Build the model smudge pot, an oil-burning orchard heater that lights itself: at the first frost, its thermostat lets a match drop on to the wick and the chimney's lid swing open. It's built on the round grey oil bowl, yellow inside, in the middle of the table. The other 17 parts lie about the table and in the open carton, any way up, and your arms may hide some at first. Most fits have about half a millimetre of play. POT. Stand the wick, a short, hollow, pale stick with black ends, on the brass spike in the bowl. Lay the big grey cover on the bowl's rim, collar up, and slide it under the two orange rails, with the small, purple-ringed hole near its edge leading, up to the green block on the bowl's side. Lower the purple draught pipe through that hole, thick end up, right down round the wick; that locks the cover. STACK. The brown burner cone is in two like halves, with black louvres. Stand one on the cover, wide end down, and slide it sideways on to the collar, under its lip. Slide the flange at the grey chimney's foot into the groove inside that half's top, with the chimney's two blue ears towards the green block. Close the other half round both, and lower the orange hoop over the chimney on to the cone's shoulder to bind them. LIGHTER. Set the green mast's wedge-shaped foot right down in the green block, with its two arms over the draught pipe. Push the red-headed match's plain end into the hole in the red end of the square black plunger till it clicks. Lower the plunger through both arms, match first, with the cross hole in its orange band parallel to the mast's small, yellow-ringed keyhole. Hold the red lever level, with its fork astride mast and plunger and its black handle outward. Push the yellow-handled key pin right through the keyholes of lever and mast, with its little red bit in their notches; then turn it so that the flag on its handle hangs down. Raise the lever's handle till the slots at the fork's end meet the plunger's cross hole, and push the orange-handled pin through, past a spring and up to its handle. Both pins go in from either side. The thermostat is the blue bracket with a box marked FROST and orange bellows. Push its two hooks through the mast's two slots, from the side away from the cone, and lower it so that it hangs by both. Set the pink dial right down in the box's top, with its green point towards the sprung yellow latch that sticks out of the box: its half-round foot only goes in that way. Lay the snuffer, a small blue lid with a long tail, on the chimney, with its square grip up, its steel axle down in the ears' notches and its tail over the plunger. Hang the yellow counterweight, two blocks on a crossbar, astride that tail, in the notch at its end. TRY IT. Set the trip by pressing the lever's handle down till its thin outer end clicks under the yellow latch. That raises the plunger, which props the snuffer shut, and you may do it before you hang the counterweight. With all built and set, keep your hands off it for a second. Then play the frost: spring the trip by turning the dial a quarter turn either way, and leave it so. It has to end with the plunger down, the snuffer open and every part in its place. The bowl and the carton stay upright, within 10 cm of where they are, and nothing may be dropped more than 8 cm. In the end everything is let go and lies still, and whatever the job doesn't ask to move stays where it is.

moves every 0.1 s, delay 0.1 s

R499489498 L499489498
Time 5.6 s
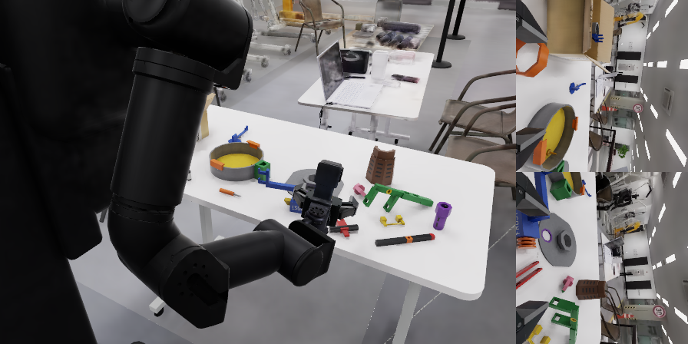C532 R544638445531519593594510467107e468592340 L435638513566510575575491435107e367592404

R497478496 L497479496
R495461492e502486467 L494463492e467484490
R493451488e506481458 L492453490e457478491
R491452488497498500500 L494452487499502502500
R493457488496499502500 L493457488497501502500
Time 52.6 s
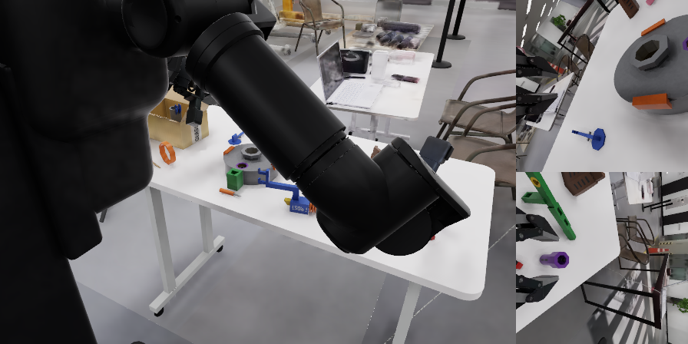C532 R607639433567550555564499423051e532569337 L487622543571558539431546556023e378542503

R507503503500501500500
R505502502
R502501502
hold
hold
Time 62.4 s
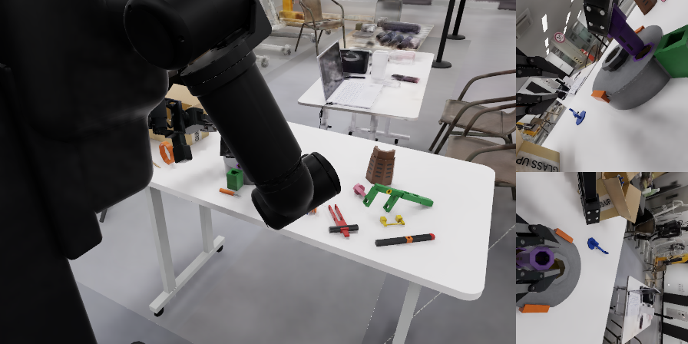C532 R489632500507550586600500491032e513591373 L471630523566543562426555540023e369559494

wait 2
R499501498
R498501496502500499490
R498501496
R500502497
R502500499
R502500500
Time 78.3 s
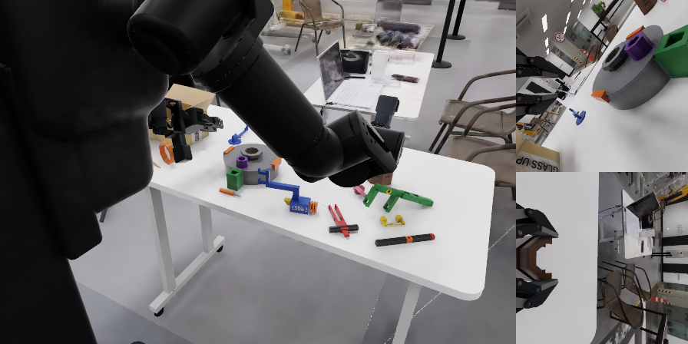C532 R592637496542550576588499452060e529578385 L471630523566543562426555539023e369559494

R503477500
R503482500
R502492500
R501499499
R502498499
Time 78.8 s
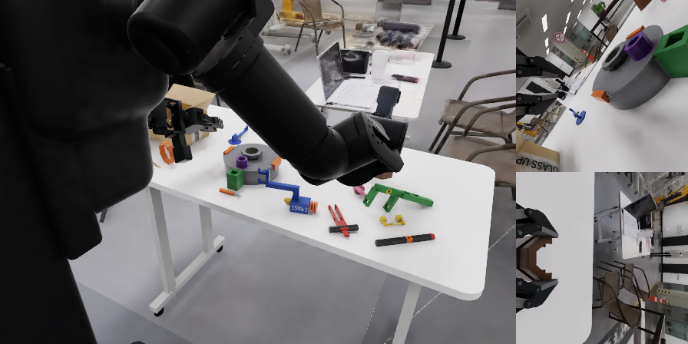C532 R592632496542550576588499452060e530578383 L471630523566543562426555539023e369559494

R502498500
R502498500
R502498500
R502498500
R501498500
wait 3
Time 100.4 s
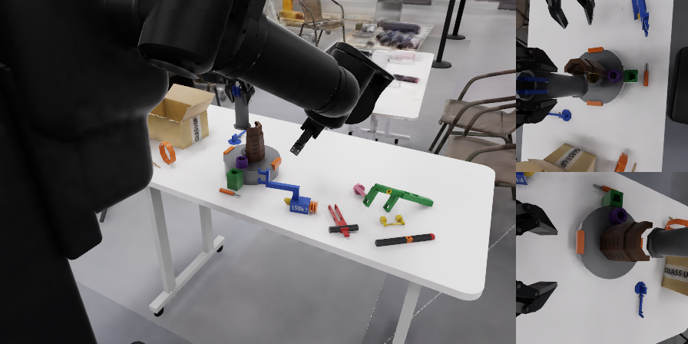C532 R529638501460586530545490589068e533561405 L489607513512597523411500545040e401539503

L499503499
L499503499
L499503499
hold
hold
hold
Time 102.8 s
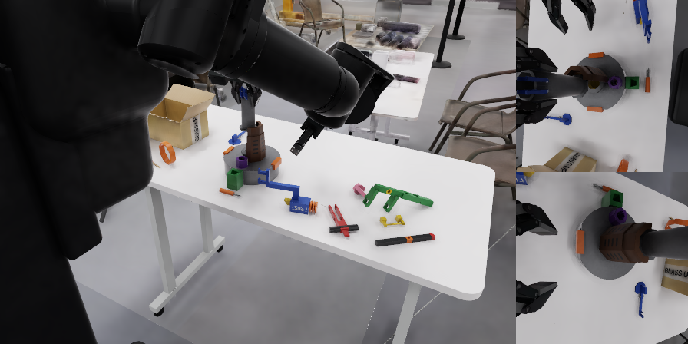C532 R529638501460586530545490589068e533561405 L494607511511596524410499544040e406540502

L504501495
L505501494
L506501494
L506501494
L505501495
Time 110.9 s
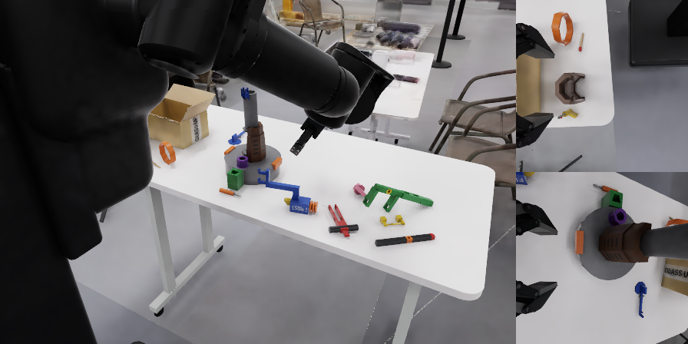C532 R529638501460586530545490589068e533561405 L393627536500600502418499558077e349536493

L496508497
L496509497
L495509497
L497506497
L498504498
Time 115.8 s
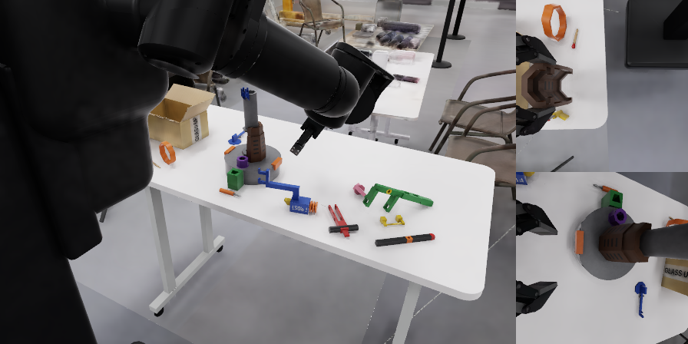C532 R529638501460586530545490589068e533561405 L393628534497600498414499551060e350536494

L514447499501490499490
L514448499501490499490
L515455498501488500490
L516461497501487500490
L519476495500486500490
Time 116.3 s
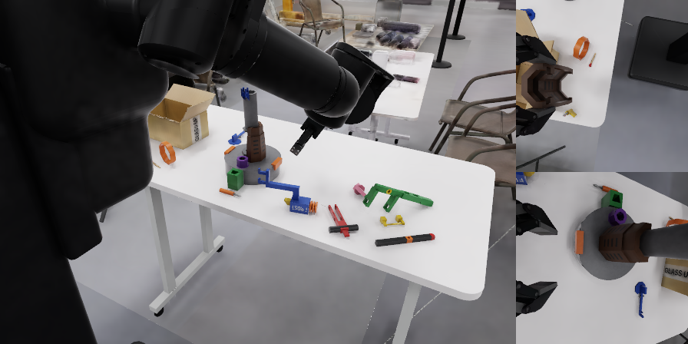C532 R529638501460586530545490589068e533561405 L401604533498600498405499532060e346531492

L521487495500484500490
L523496493500483500490
L523500492500483500490
L524502491500483501490
L524503490500482501490
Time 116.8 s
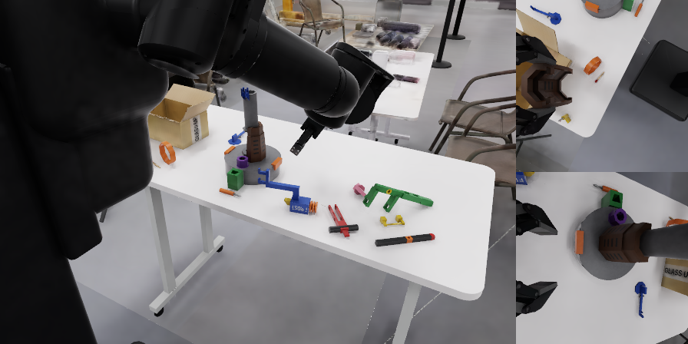C532 R529638501460586530545490589068e533561405 L413600531499600499400499500060e345531491

L525502490500483500490
L524502490499483500490
L525502491499482500490
L525502491500482500490
L525502490500483500490e514510507
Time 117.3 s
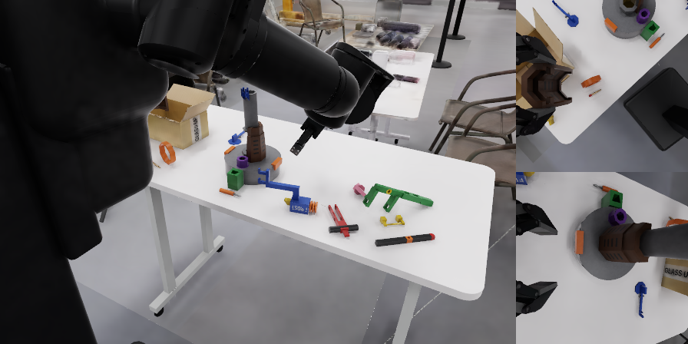C532 R529638501460586530545490589068e533561405 L425600527499600499406499466060e349532494

L526503490500483500490e516512508
L526513490499483500490
L526520490499483500490
L524527492500484500490
L523531491500485501490
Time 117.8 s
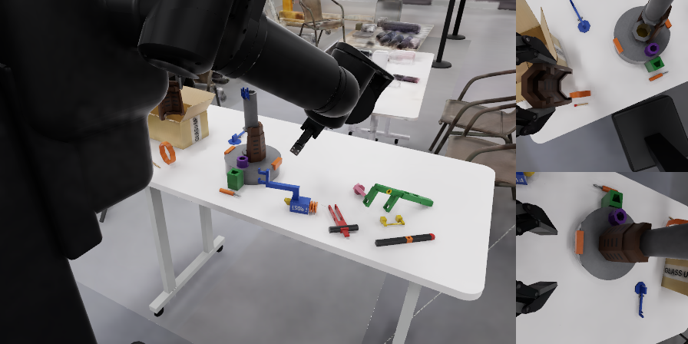C532 R529638501460586530545490589068e533561405 L438606524501600499422500438060e358538498

L515525492499489501490
L515525493499490501490
L518528495500486500490
L516525493500489500490
L515526492499489501490
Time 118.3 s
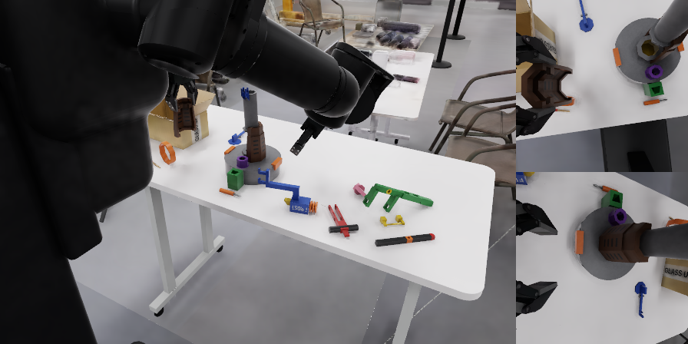C532 R529638501460586530545490589068e533561405 L446618521500600499437499422060e370545500

L517527494500487500490
L516525493500489500490
L512522494499492500490
L510519496499493500490
L508517496500494501490
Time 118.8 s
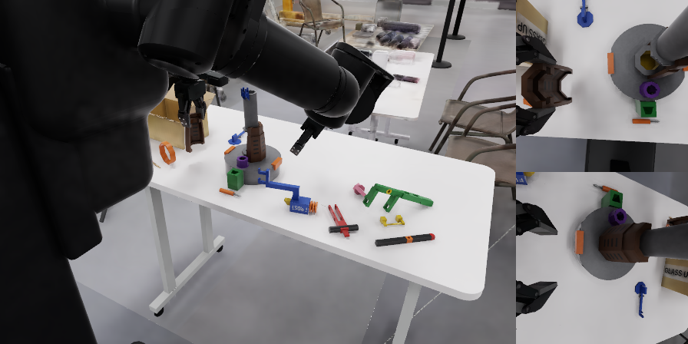C532 R529638501460586530545490589068e533561405 L453629519501600499452499412060e379553499

L507514497500495501490
L506512498500496500490
L503508499500497500490
L501508498
L502508499500498500490
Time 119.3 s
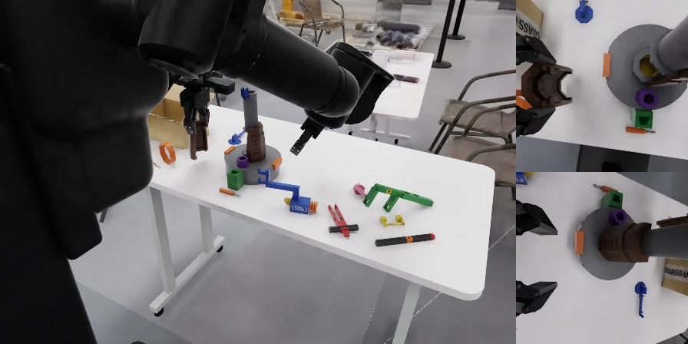C532 R529638501460586530545490589068e533561405 L455633518500600499457499410060e383557498

L502509499
L502509499
L501508499500499500490
L501505499
L500503499
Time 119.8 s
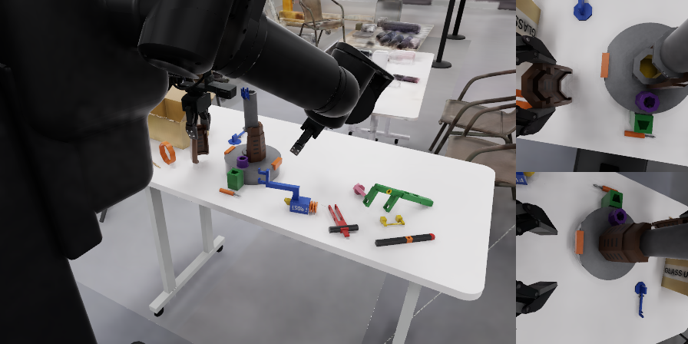C532 R529638501460586530545490589068e533561405 L456636518500600499459499409060e384558497

hold
hold
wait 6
L500501500499500496490
L501502500497500493490
L499503499497499495490
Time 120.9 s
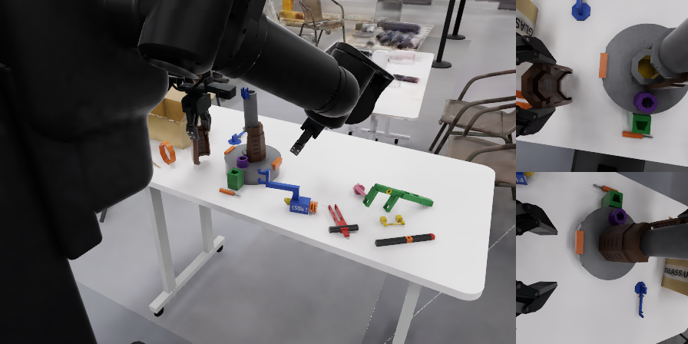C532 R529638501460586530545490589068e533561405 L456637518505600497459499409060e383559497

L499504500
L499505500
L499505500
L500505499
L501505499
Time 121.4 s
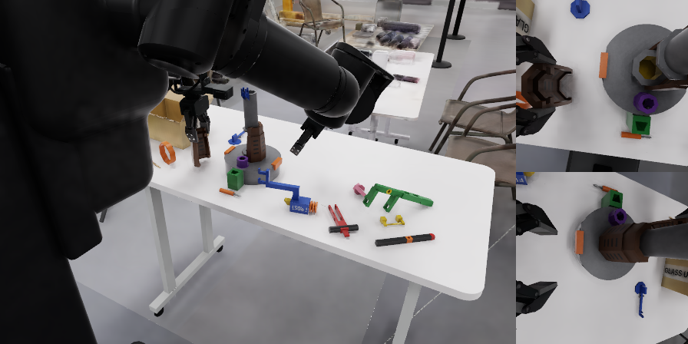C532 R529638501460586530545490589068e533561405 L456639518507600496460499408060e381561496

L501507499
L500507499
L500505499
L500503500
L501503500
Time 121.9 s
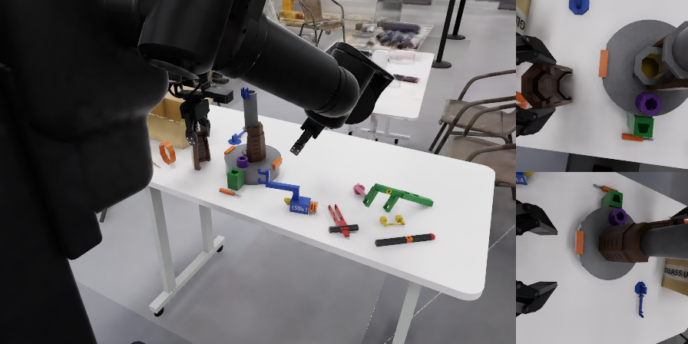C532 R529638501460586530545490589068e533561405 L456642518507600496460499408060e381562495

L500503499
L500503499
L499502499
L499502499
L499502499
L499502499
L499502499
L499502499
L499502499
L498502499
L498502499
L498502499
L498502499
L498502499500500501514
L498502499500500501509
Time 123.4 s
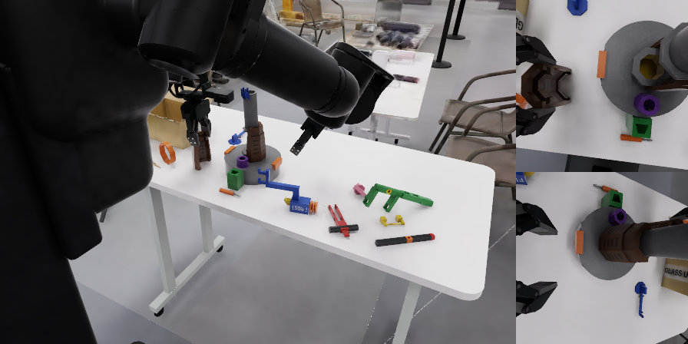C532 R529638501460586530545490589068e533561405 L457642518507600496460499408060e381562495

L498502499500500501507
hold
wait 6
L500493501
L499487501
L498481502499501497500
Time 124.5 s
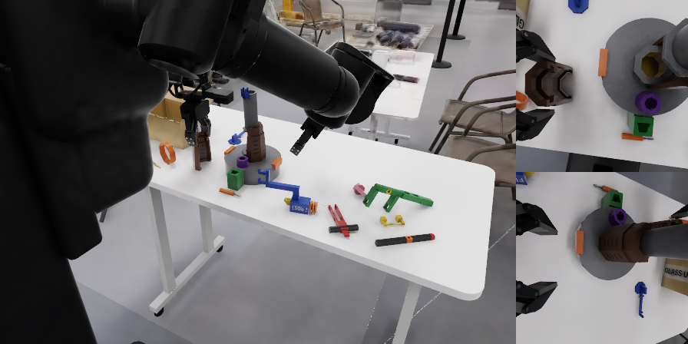C532 R529638501460586530545490589068e533561405 L456640518506600496460499408068e379561495

L496478503498500495500
L494481505497500490500
L493487505495500486500
L487494505493499485500
L486495505493499484500
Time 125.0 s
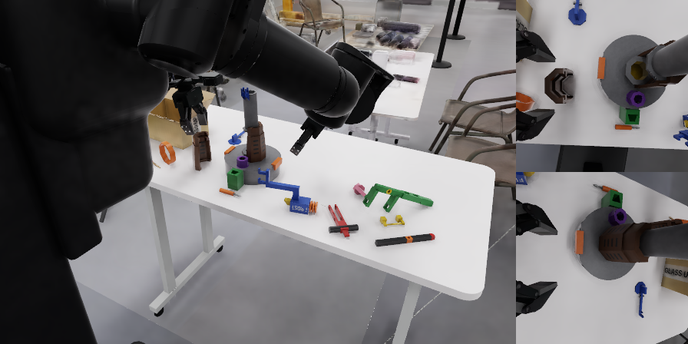C532 R529638501460586530545490589068e533561405 L454632519525596488458499409068e368559494

L486496506493499483500
L485497507492499483500
L485498507493498484500
L486498507494498487500
L489499504496499491500
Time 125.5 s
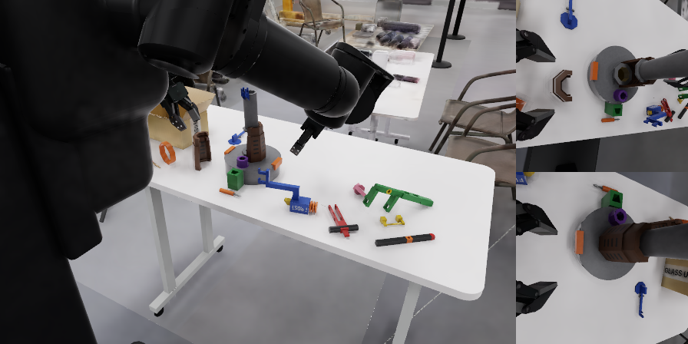C532 R529638501460586530545490589068e533561405 L449629521552582476459500409068e355557489

L494502503496499491500
L498505501495499490500
L499508500497499494500
L502508498498500497500
L505506498
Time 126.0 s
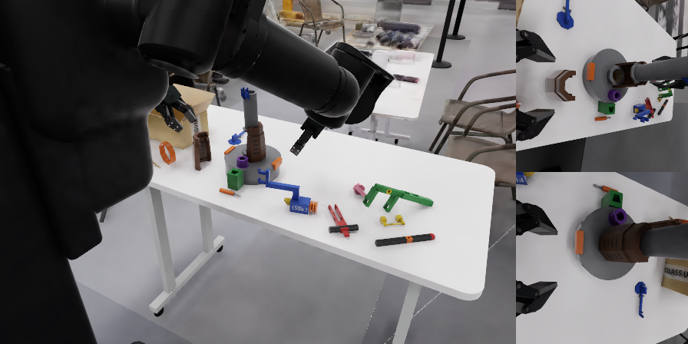C532 R529638501460586530545490589068e533561405 L449631522562574472459500409068e352559487

L502504499
L501502499
hold
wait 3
L500498498500496500500
L500495496500492501500
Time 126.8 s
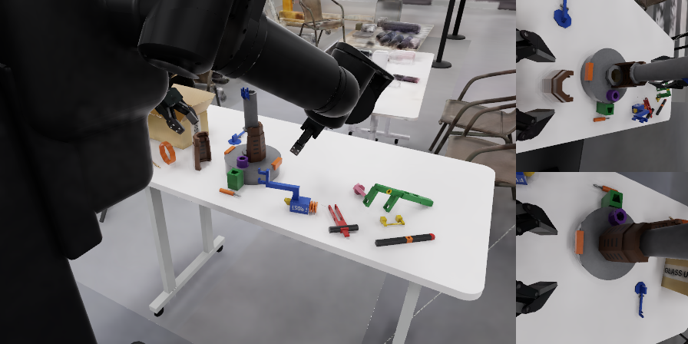C532 R529638501460586530545490589068e533561405 L449632521562573473461499408068e352559486

L499490494500488503500
L499487494499485504500
L499486492499484504500
L500486492500484504500
L500486492500484504500
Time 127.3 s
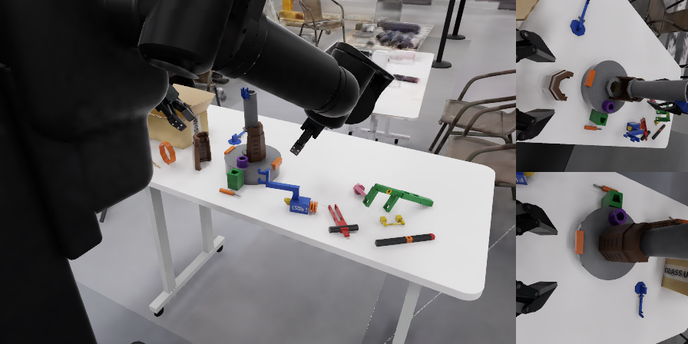C532 R529638501460586530545490589068e533561405 L449627519562577490488496401068e347555485

L500486493500484504500
L499486493500484504500
L500486493500484504500
L500486493500484504500
L501485493500484503500
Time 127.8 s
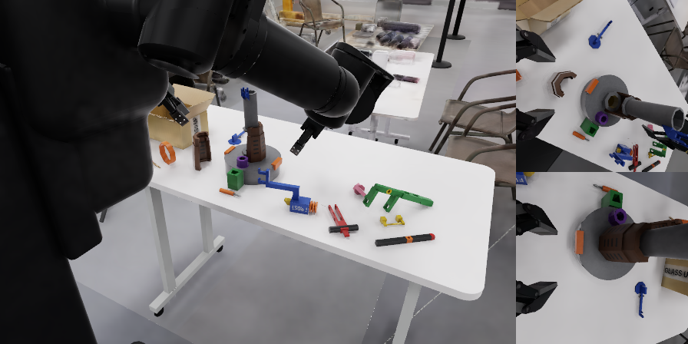C532 R529638501460586530545490589068e533561405 L448620515556583509522496403068e346554484

L501485493499484503500e506515496
L501486493499484503500e509519496
L502486493499483503500
L501487493500483504500
L501487494500484503500
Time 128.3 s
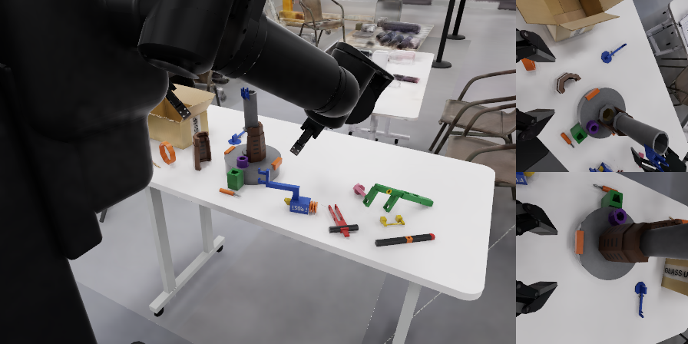C532 R529638501460586530545490589068e533561405 L448614512544586524552498414068e349560483

L501487493499484503500
L501490494499487503500
L502492495500491502500
L501495498500495501500
L501497499
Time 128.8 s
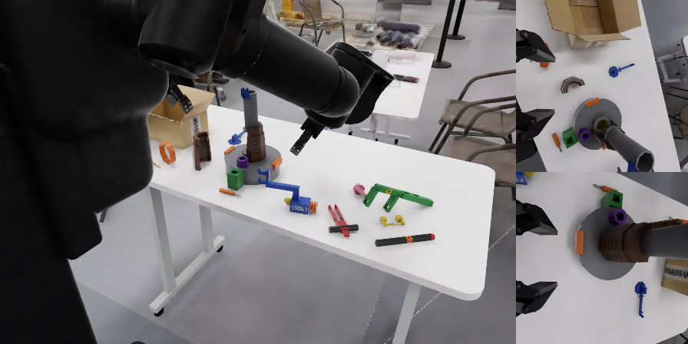C532 R529638501460586530545490589068e533561405 L448610510536588530566499425068e352563483

L501499500
hold
hold
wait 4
L492498503501498496500
L484496506502496493500
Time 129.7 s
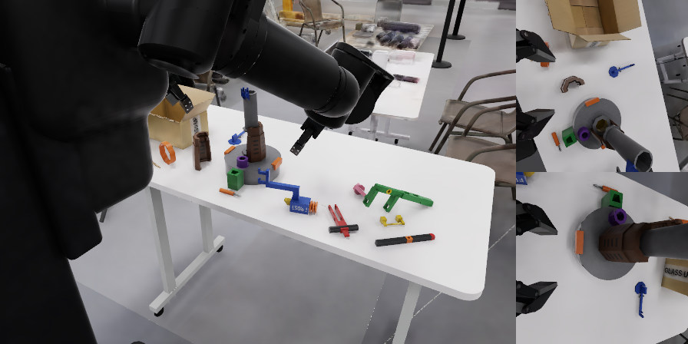C532 R529638501460586530545490589068e533561405 L448610510538587531567498426068e349560482

L472496509502494492500
L466496510502492490500
L470499507502494493500
L472504502500496496500
L480503500499497497500
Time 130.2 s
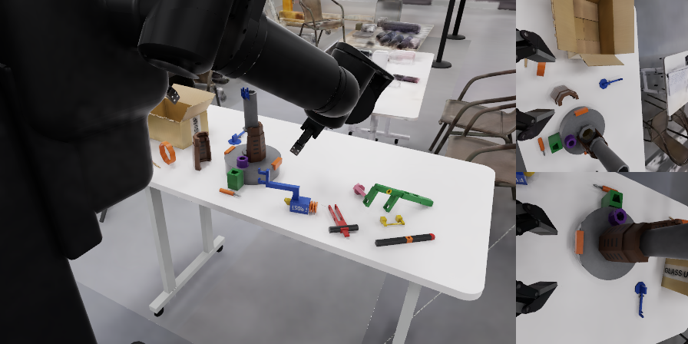C532 R529638501460586530545490589068e533561405 L436606517548578540574488434068e332548473

L474502503499496495500e481518462
L475501503499495494500e483535454
L469501507497492493500
L467500509496493494500
L465501511496493495500
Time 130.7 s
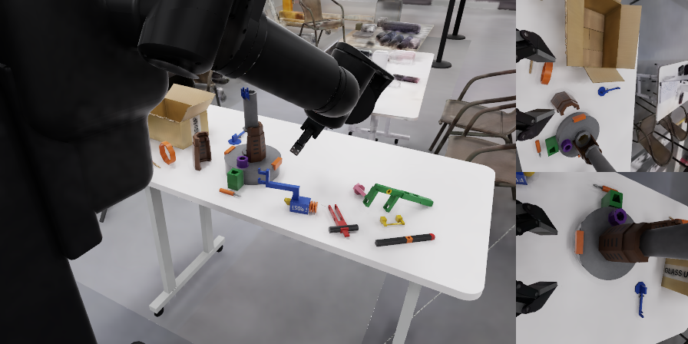C532 R529638501460586530545490589068e533561405 L421606520552575542578478442068e324552457

L465497508496494496500
L463494505494494498500
L472494504495496499500
L480482495496499503500
L483471484495502507500
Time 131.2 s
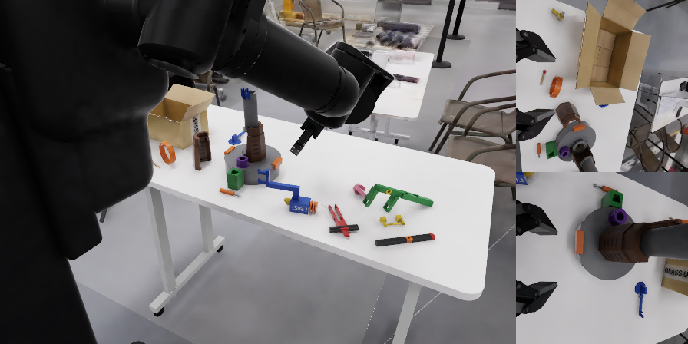C532 R529638501460586530545490589068e533561405 L409602520551577538581471449068e321552449

L487462481496504510500
L491460478496505512500
L499477484497506510500
L505495492498505507500
L508513499498502504500
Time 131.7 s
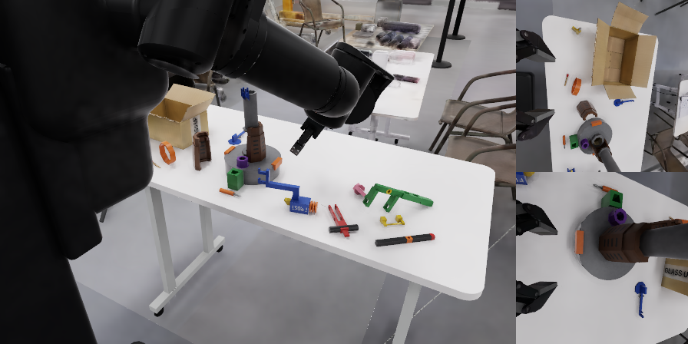C532 R529638501460586530545490589068e533561405 L406589512540587529581481445068e320543455

L510521504
L509523503
L508518502
L506512502
L505510502
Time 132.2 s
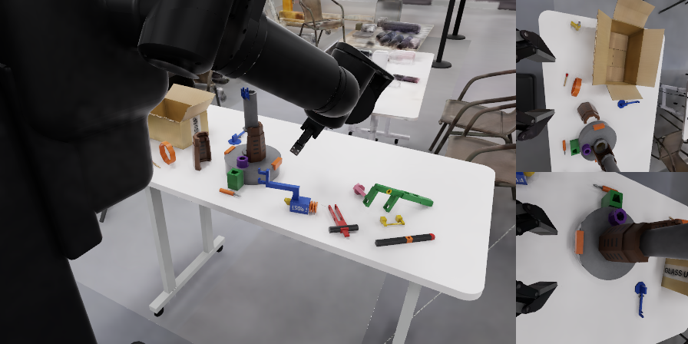C532 R529638501460586530545490589068e533561405 L410598514539588528582482445068e321541460

L504509502
L504508501
L504507501
L503506501
L503506501
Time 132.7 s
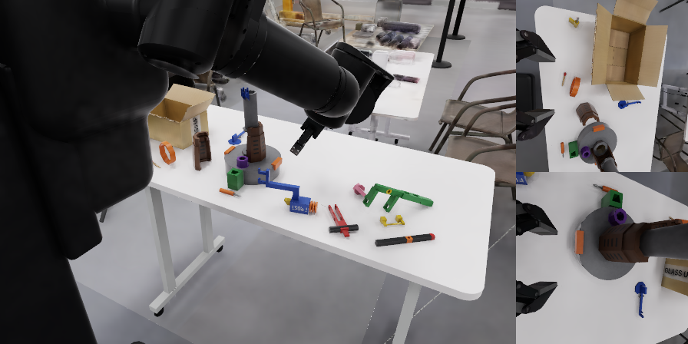C532 R529638501460586530545490589068e533561405 L411602515539588528582482445068e322541462

L503506501
L502503500
hold
hold
hold
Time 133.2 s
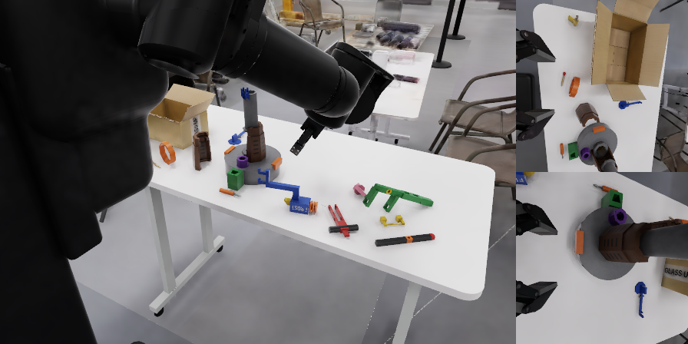C532 R529638501460586530545490589068e533561405 L412603515539588528582482445068e323540463

L504503501501505500506
L508505502501508499506
L512509502502513498500
L515511503504517497500
L515512502504518497500
L516512502503517497500
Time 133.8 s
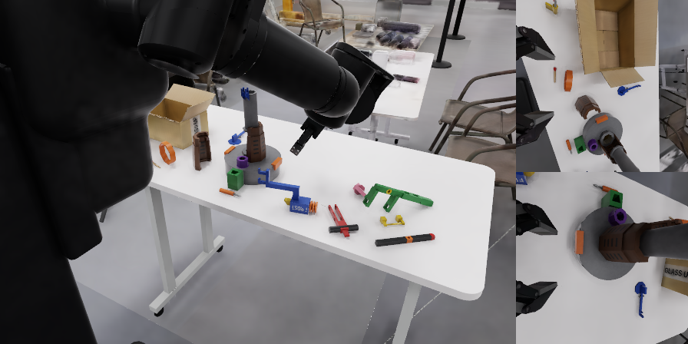C532 R529638501460586530545490589068e533561405 L419608517550584521562482424073e325537469

L516513502503517497500
L515513502503518497500
L515515501503518497500
L515515502503517497500
L514516501503517497500
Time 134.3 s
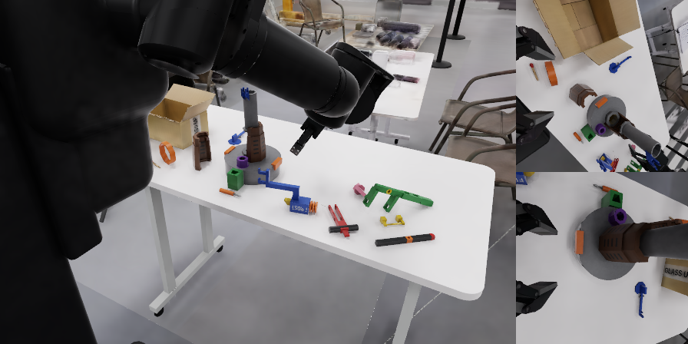C532 R529638501460586530545490589068e533561405 L428612519561579510536484408073e330532476

L513516501503518498500
L513517500503518498500
L514516501503518498500
L513518500503518498500
L513518501503518498500
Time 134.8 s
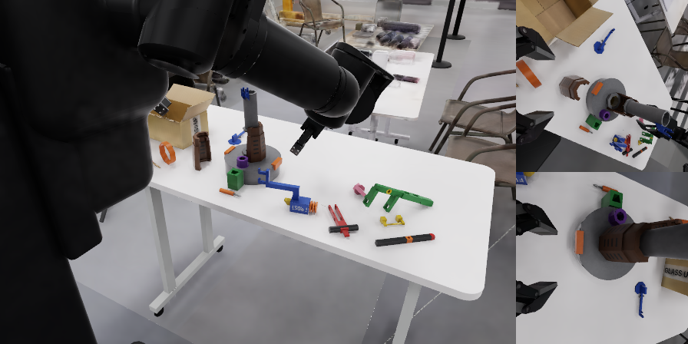C532 R529638501460586530545490589068e533561405 L437618521567574495504490401073e341527488

L512518501503518498500
L512517501503518498500
L513517501503518498500
L514517501504517498500
L508512500502510499500
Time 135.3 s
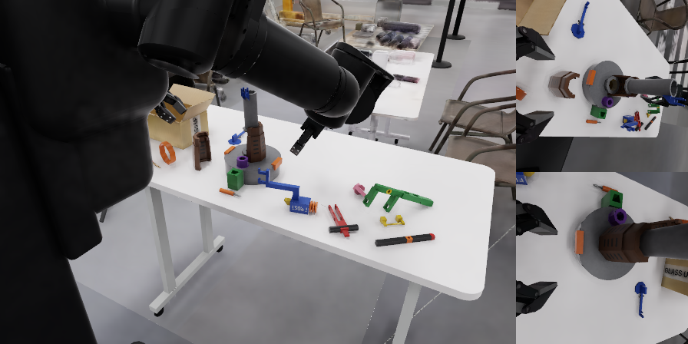C532 R529638501460586530545490589068e533561405 L444625522567571478471498404073e356527498

L507511498501506499500
L508510498501506499500
L508510498501506499500
L507508498501505500500
L504506498500503500500
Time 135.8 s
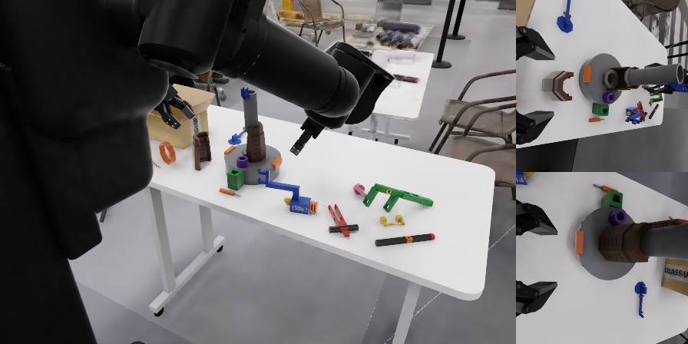C532 R529638501460586530545490589068e533561405 L448629522566571474463500407073e363530501

L504505497
L504507498500502500500
L506506497
L505506497
L503504498
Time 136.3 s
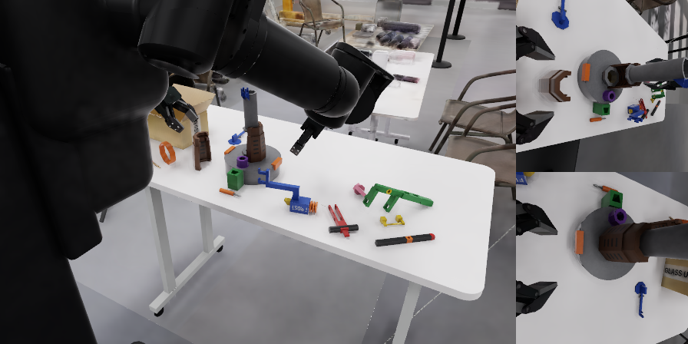C532 R529638501460586530545490589068e533561405 L450631521565571472460500408073e366531502

L501502499
hold
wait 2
L504505498500501499500
L508510497499502499500
L511515494
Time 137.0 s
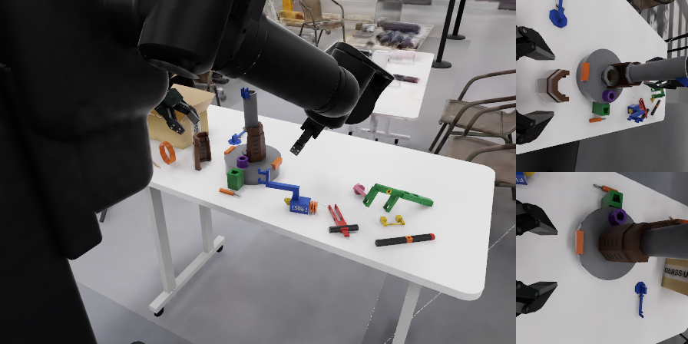C532 R529638501460586530545490589068e533561405 L452633520565570471459501409073e368533502

L513516493
L512514493
L510512494
L507509496
L505506497
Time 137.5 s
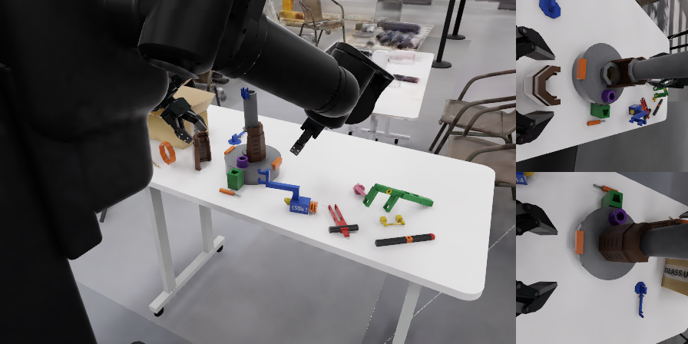C532 R529638501460586530545490589068e533561405 L457639518565570470458500409073e374537503

L503504498
L502503498
L501501499500500500460
L501500500500500500460
L501500500500500500460
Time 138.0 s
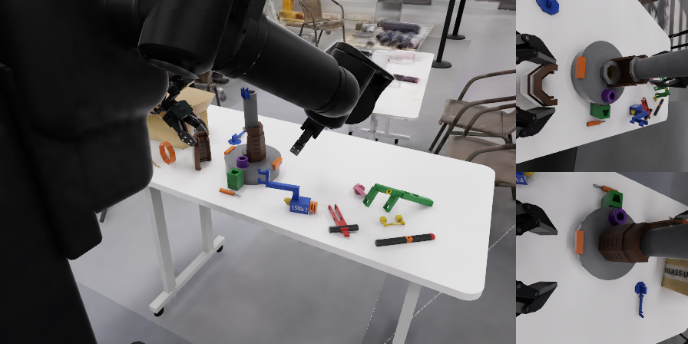C532 R529638501460586530545490589068e533561405 L458640517565570470458500409060e375538503

L500500500500500500460
L500500500500500500460
L500500500500500500460
L500496500
L500493500
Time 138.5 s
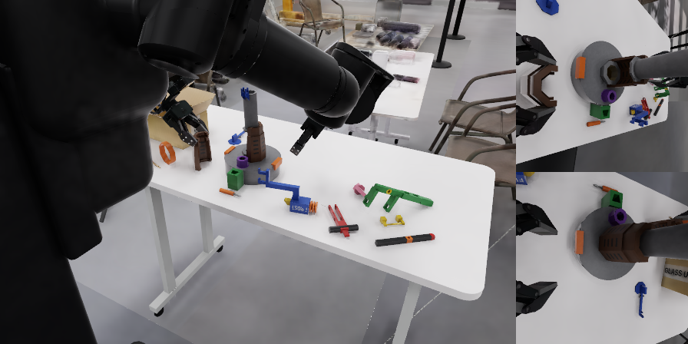C532 R529638501460586530545490589068e533561405 L458640517565570470458500409060e375538503

L500484500
L500479501
L501484502
L501493501
hold
